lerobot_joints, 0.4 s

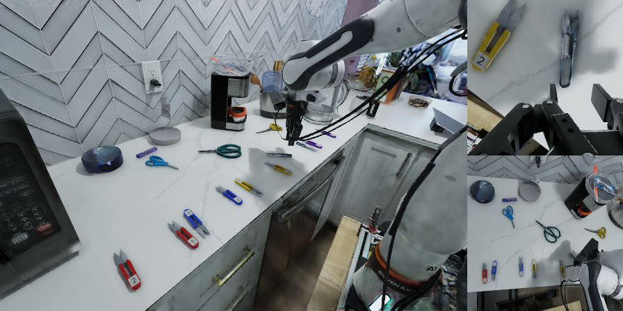R joints -14 -9 -17 -134 -1 125 112, 412 -249 72, -1 3 -100, 59 -81 -3, 42. Camera 152 512 478, 48 -70 -53, -81 -59 5
{"j1.pos": -14.2, "j2.pos": -8.5, "j3.pos": -17.4, "j4.pos": -134.2, "j5.pos": -0.5, "j6.pos": 125.4, "j7.pos": 112.1, "grip.pos": 47}

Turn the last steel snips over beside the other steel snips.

{"j1.pos": -14.0, "j2.pos": -6.7, "j3.pos": -16.6, "j4.pos": -132.3, "j5.pos": -0.9, "j6.pos": 124.7, "j7.pos": 113.9, "grip.pos": 48}
